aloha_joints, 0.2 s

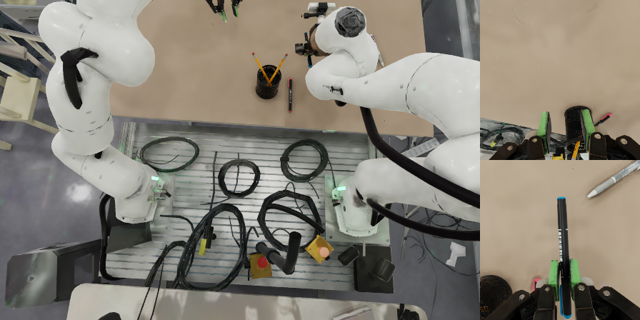R joints 4 -17 25 -153 -5 159 28, 444 -185 111, 39 6 -92, 14 -99 0, 9. L joints -30 24 9 -85 -20 95 -48, 536 91 158, -33 -19 -92, 50 -87 0, 32. Camera -161 21 983, 24 1 -97, 5 -100 0
[-0.531, 0.422, 0.149, -1.489, -0.357, 1.652, -0.840, 0.41, 0.076, -0.297, 0.444, -2.665, -0.088, 2.782, 0.481, 0.12]

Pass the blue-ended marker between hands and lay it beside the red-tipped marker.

[-0.532, 0.422, 0.149, -1.489, -0.357, 1.652, -0.840, 0.40, 0.116, -0.402, 0.504, -2.815, -0.048, 2.816, 0.602, 0.00]
